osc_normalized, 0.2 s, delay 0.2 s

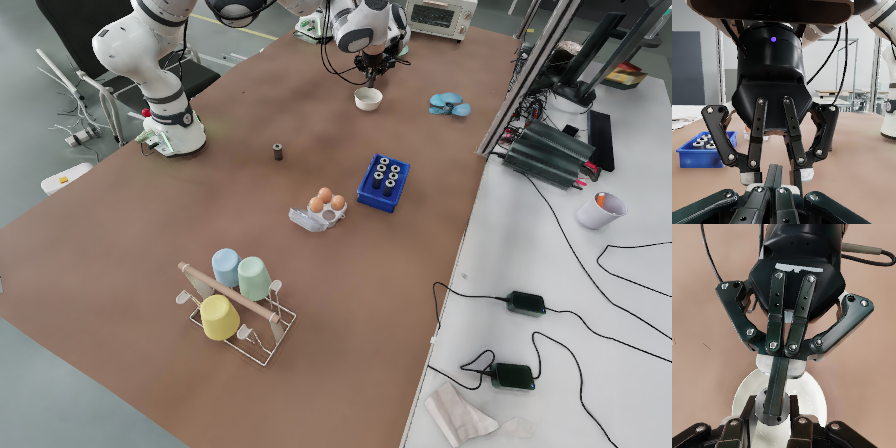R 465 54 134, -9 49 -87, 98 18 0, 30. L 467 66 159, -1 -100 -2, -100 1 0, 0. Camera 832 -1083 769, -21 54 -82, 89 45 6

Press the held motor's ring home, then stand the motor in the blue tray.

[0.000, 0.000, 0.000, 0.000, 0.000, 0.000, 1.00, -0.002, 0.003, -0.057, 0.000, 0.000, 0.000, 0.99]
